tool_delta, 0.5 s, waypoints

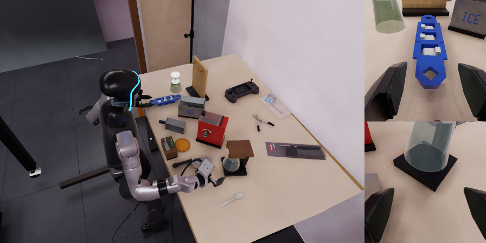R 154 912 457, 77 38 51, 60 -17 -78, 82. L -185 923 921, 93 25 27, 29 -1 -96, 59. Camera 965, 0 77 64, 100 0 0

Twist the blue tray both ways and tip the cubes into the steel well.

L487500517501498501499
